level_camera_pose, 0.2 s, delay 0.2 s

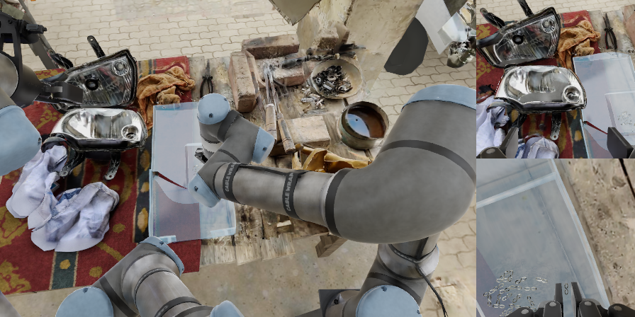R -44 880 469, 0 100 2, 97 0 -25, 12. L -349 494 413, -1 87 49, 100 1 -1, 88. Camera 923, 2 87 50, 100 -2 0
R489720367500600502597500475012 L413623353499587549600501499088

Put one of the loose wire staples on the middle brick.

R489722367500600502597500475007
